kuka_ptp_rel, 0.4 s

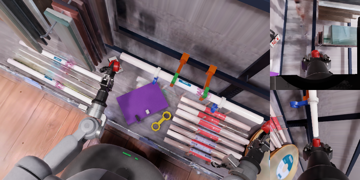R joints -81 39 41 129 -47 -40 -29, 512 -426 420, 93 -27 -26, 25 -7 97, 44. L joints 83 -74 -21 -113 -106 -23 11, 500 251 332, 99 13 7, -8 6 100, 46. Camera 181 -19 1291, 26 13 -96, 45 -89 0

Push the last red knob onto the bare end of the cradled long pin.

R: GRIP(30.9)
L: PTP_REL {A1 -3.34, A2 3.05, A3 -1.46, A4 -2.09, A5 3.53, A6 -0.12, A7 1.37}
L: GRIP(31.5)
